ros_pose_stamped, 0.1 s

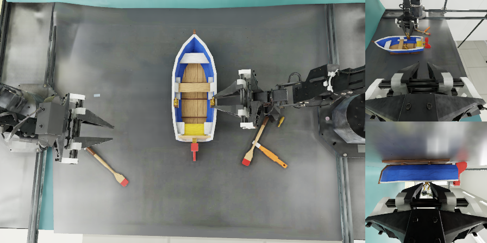R 39 -75 79, -1 93 -37, -100 -1 0, 20. L -63 189 177, -3 -85 -53, -100 3 0, 22. Camera -149 -8 816, 18 3 -98, 2 -100 -3
right_pose: {position: {x: 0.0388, y: -0.0747, z: 0.0793}, orientation: {x: -0.589, y: 0.581, z: 0.398, w: 0.397}}
right_gripper: {position: 0.0197}
left_pose: {position: {x: -0.0628, y: 0.1893, z: 0.1772}, orientation: {x: 0.610, y: -0.628, z: 0.335, w: 0.348}}
left_gripper: {position: 0.0220}

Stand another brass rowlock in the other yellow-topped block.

right_pose: {position: {x: 0.0388, y: -0.0748, z: 0.0793}, orientation: {x: -0.589, y: 0.581, z: 0.399, w: 0.397}}
right_gripper: {position: 0.0000}
left_pose: {position: {x: -0.0628, y: 0.1894, z: 0.1771}, orientation: {x: 0.611, y: -0.628, z: 0.335, w: 0.348}}
left_gripper: {position: 0.0225}
